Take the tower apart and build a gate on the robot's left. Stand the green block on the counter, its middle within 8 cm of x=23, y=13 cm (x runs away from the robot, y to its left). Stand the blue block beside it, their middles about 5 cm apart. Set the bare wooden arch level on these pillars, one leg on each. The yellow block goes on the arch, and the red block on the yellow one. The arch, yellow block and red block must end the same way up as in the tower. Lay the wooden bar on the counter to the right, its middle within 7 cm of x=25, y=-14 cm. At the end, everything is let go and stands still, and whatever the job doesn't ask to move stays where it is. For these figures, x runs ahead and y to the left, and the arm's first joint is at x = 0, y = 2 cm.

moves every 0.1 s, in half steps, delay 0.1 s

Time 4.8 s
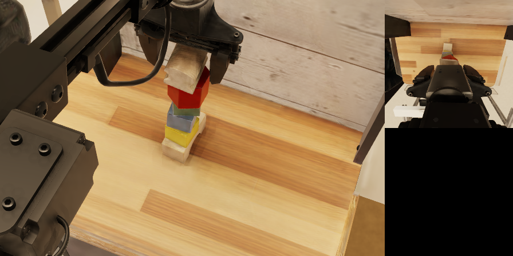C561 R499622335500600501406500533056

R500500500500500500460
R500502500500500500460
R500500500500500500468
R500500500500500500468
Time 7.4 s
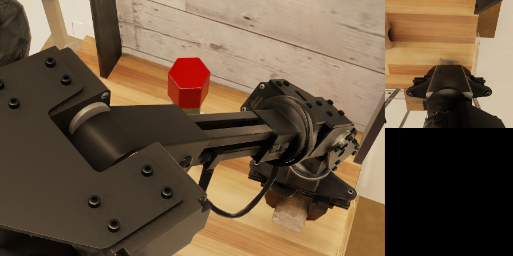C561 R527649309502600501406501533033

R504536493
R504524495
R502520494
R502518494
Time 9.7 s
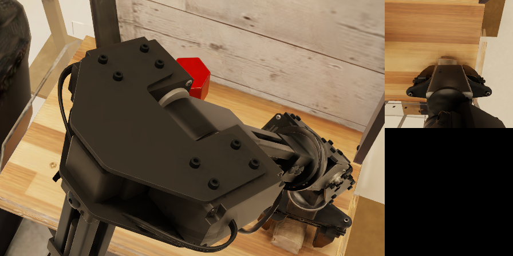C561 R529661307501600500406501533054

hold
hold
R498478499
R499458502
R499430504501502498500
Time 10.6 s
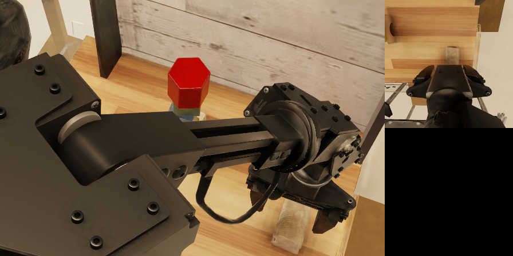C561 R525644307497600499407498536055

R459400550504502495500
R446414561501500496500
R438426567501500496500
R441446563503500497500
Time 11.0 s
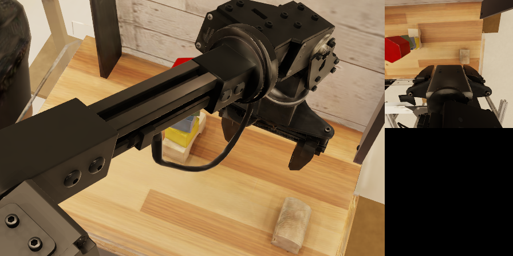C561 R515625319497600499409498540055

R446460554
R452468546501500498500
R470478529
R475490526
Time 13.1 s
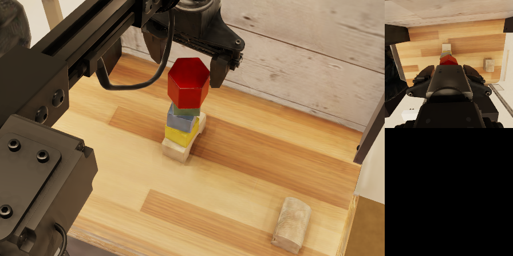C561 R500623334499600502410499544055

R496522499
R498514499
R499512498
R500514500
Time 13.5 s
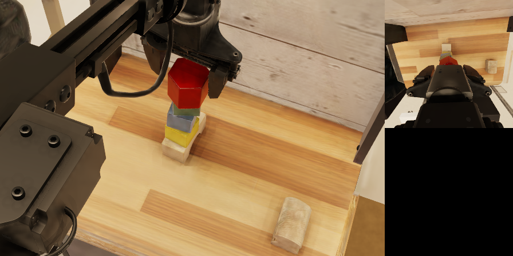C561 R500627334499600501410499544056

R498516499
R498516499
R498510499
R498506499
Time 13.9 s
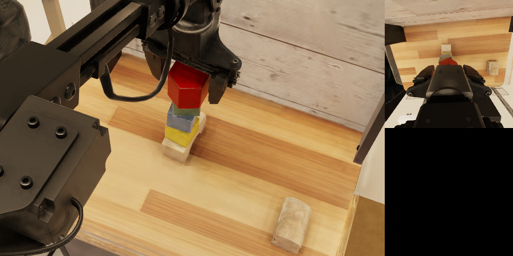C561 R500630334499600501410499544056

hold
hold
hold
hold
R498500499500498500460
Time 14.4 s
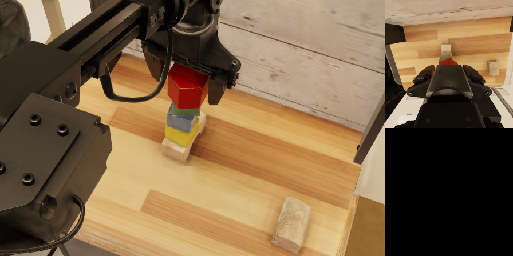C561 R500630334499600501410499544056

R500500500500498500460
R500500500500500500460
R500500500500500500463
R500500500500498500463
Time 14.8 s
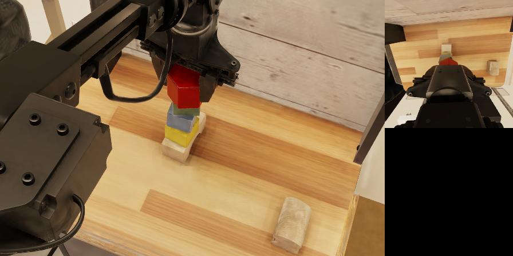C561 R499630334499600501410499544038

R500500500500500500463
R501484498
R499466496500498500490
R492466485500496500490
R487470473502494499490
R478486456502494499490
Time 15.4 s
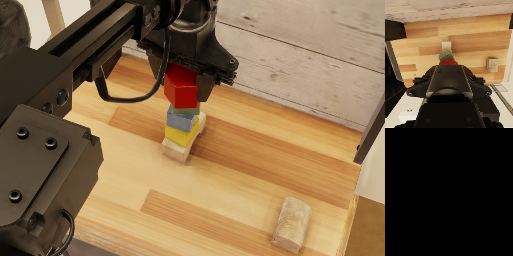C561 R499627332499600501410499543038

R468504440500494500490
R479504458
R487522475
R486548477502496499490
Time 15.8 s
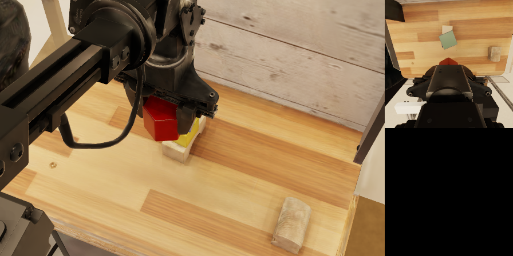C561 R494629323499600500409499541038

R485552473500494500490
R489554482
R493564488500496500490
R493568488498494501490
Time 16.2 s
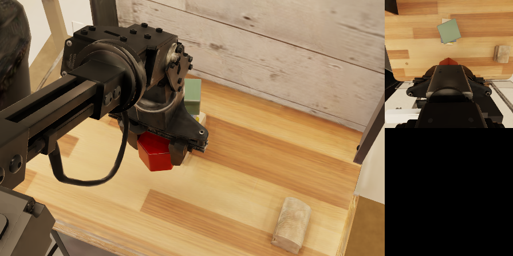C561 R492639320501600503408500538038

R495540490
R495534494
R496536499500498500490
R495538494498496501490
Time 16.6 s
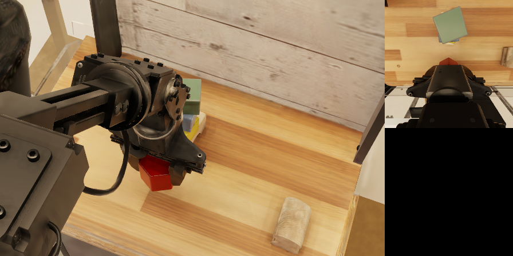C561 R492649319501600502407500536038

R497528497
R498522499
R498520499499498502490
R498518499
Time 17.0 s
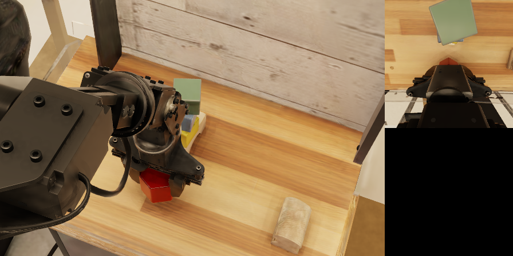C561 R492655318501600501406500534038

R498516499499498502490
R498510499
R499510498
R498512499
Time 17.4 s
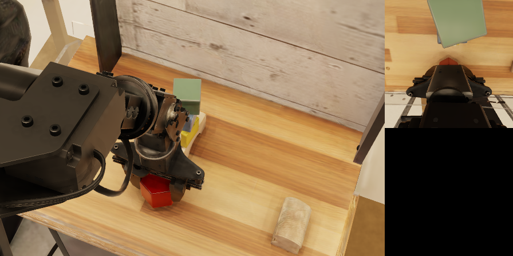C561 R492657318500600501405500532038

R498512499
R498506499
R498502501
hold
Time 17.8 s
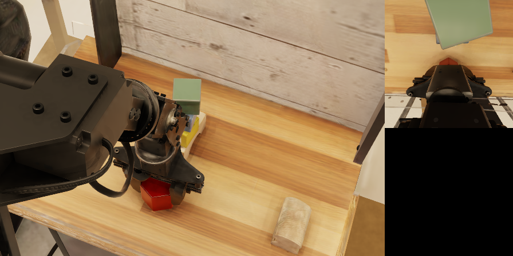C561 R491659318500600500405500533038

hold
R499500502502500501519
R499498502502500501519
R500498500500498500516
hold
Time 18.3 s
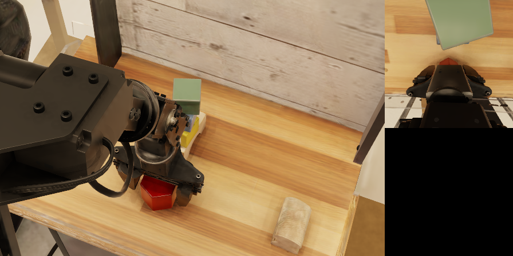C561 R491659318500600501405500532054

hold
hold
R500480500
R502460501
R503434505502494499500
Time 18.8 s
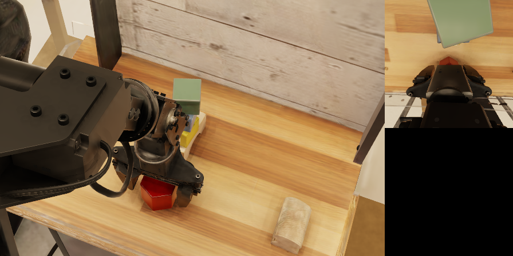C561 R491658317500600500405500532055

R506416508502488499500
R513400521504484499500
R519392533507484498500
R527406548507484496500
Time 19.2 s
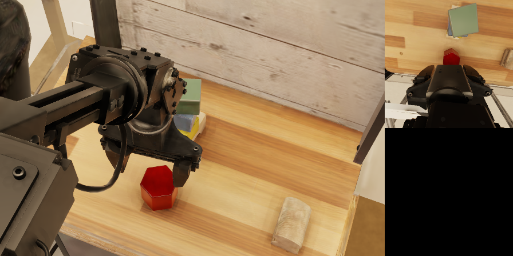C561 R490639319497600498402498521055

R534424561506484495500
R533454556503484497500
R526482544501488498500
R522496530498492499500
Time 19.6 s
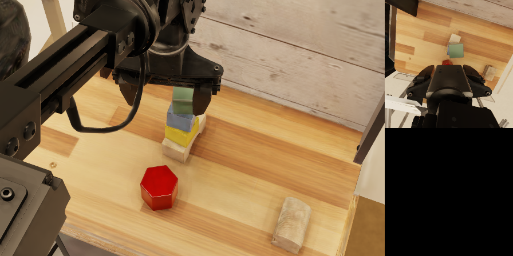C561 R495628329499600502401499510055

R516498522498494499500
R514504515499494498500
R513510512499492498500
R512510510499492498500
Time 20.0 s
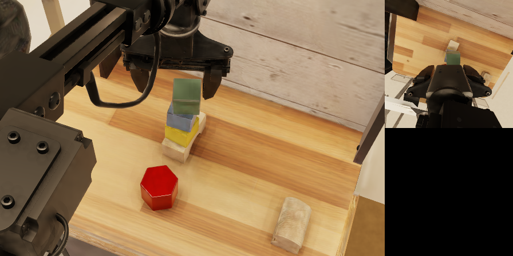C561 R497629333498600501400498504055

R512508510499492498500
R510510509501494498500
R508512507
R507512504501498498500
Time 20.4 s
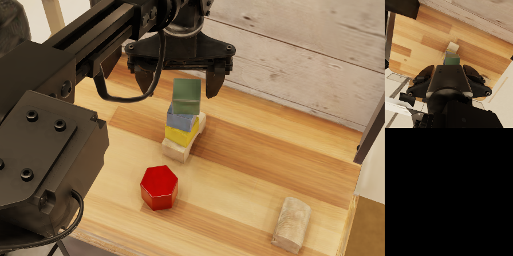C561 R497631334498600500400498499055

R508506502
R506502500
R506500500
R508500502
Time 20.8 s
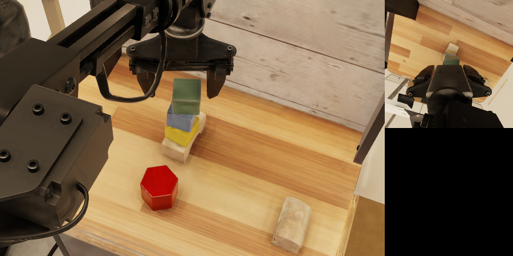C561 R498632334499600500400499498055

R508500502
R508500502
R504502499
hold
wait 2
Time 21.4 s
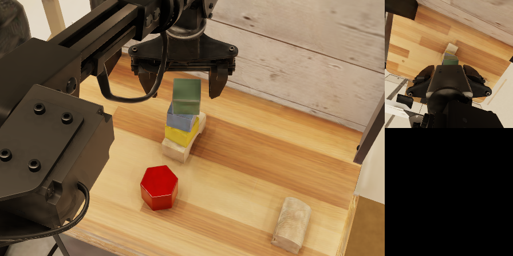C561 R498632334499600500400499498055

R502512501500502500500
R502522501
R502522501500504500500
R500518500
R499512498498504501500
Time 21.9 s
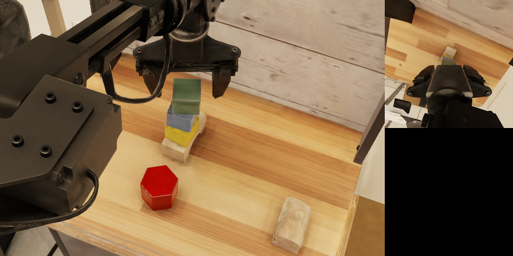C561 R499635336500600502400500499056

R499512498
R497514497
R497516497
R497516495
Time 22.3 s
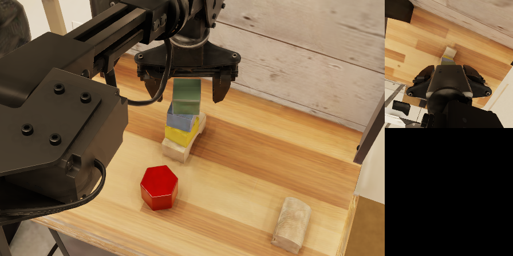C561 R499637336500600502400500499056

R497510495
R497504497
hold
hold
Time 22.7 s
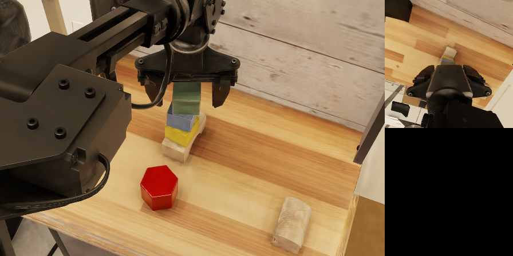C561 R499639336500600501400500499056

R499502498500504500460
R499502498500504500460
R499502498499502502460
R498500499500502500472
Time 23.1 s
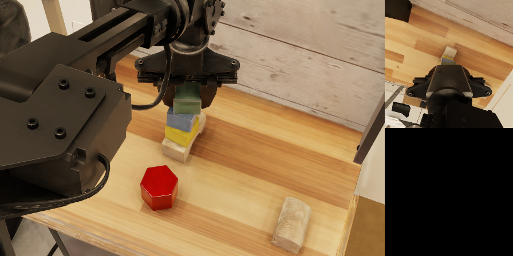C561 R499639336500600501400500500029

R498500499500500500472
R500500500500500500472
R498482499
R496466499500502500490
R485464495500506500490
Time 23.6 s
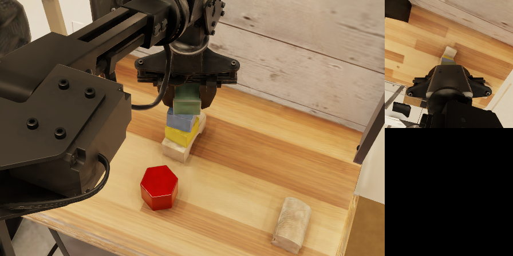C561 R499638335500600500400500501029

R476466495502508499490
R458488487
R439506481502504501490
R445512481
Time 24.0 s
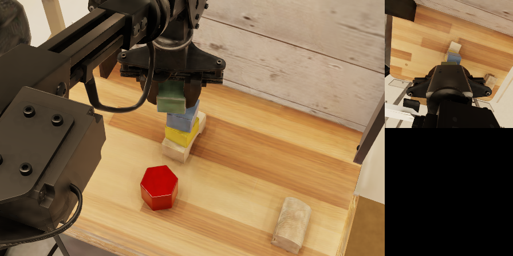C561 R492636332499600499400499509029

R448518486502500499490
R445528483502504499490
R439532479
R443536482502502501490
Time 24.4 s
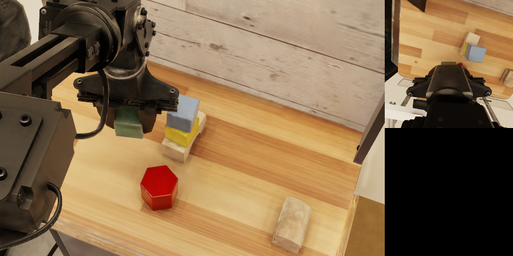C561 R483641328499600499401499512029

R444542485
R449544482500502500490
R468528488
R477526493498500499490
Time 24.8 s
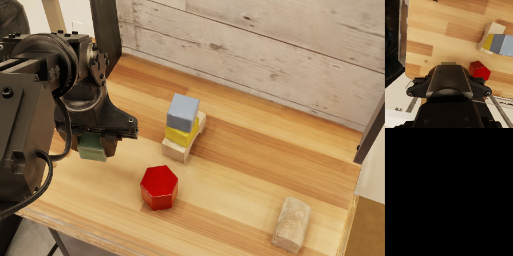C561 R473648325500600501401500514029

R478530495500504500490
R478534491
R485524493500502500490
R489520496
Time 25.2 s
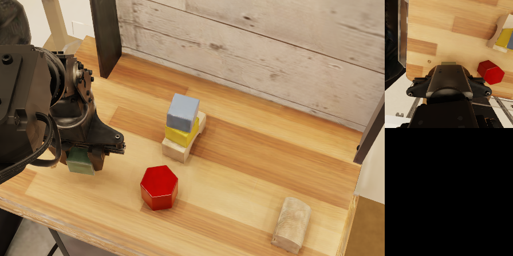C561 R470655324500600501401500517029

R492518500500504500490
R492518498
R494516498498502499490
R496510499
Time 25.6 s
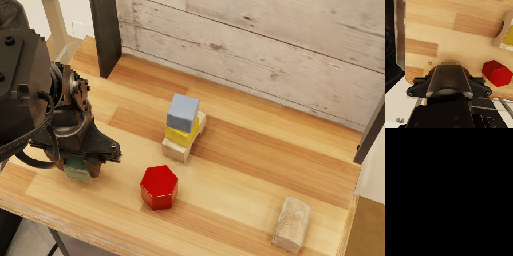C561 R469658324500600501402500519029

R496510501
R496514501502502501490
R496514501
R498508499
